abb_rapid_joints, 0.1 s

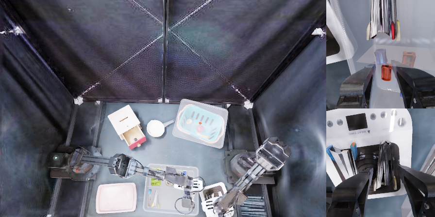R joints 48 -4 40 -1 52 -51, -203 -276 55, -1 1 -100, -16 99 1, 39. L joints -11 58 -54 2 69 81, -110 -169 26, -2 -27 -96, 5 96 -28, 26. Camera -222 1 1250, 44 0 -90, 2 -100 1
T_ROB_R: MoveAbsJ [47.5,-4.2,40.3,-1.0,52.0,-51.0], vmax, fine, tool0;
T_ROB_R: g_MoveTo 39.2;
T_ROB_L: MoveAbsJ [-10.5,58.3,-53.8,2.2,69.0,80.8], vmax, fine, tool0;
T_ROB_L: g_MoveTo 25.7;

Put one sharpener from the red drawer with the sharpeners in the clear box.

T_ROB_R: MoveAbsJ [47.0,-3.6,40.7,-1.2,52.1,-51.1], vmax, fine, tool0;
T_ROB_R: g_MoveTo 39.8;
T_ROB_L: MoveAbsJ [-10.7,58.9,-53.7,2.5,69.0,80.5], vmax, fine, tool0;
T_ROB_L: g_MoveTo 32.1;
